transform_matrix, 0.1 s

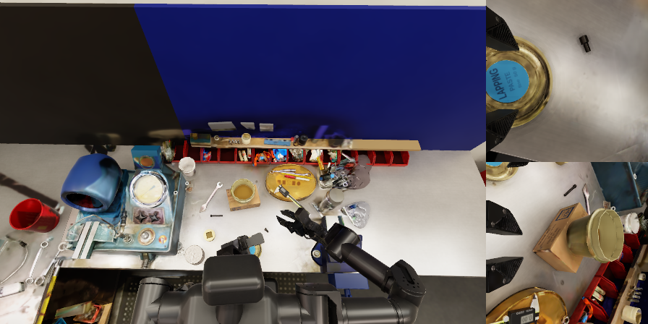R 388 -213 172, 49 59 -65, 77 -64 -1, 28. L 249 -66 40, 13 -33 -94, -94 -35 -1, 74. Camera 61 -39 1402, 45 2 -89, 2 -100 -1
right matrix: 0.418 0.766 0.488 0.388 0.493 -0.643 0.587 -0.213 0.763 -0.005 -0.647 0.172; gripper: 0.028
left matrix: 0.323 -0.938 0.128 0.249 -0.879 -0.347 -0.327 -0.066 0.351 -0.007 -0.937 0.040; gripper: 0.074

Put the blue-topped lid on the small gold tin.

right matrix: 0.418 0.766 0.488 0.388 0.493 -0.643 0.587 -0.213 0.763 -0.005 -0.646 0.172
left matrix: 0.322 -0.940 0.115 0.247 -0.880 -0.342 -0.329 -0.065 0.348 0.005 -0.937 0.031
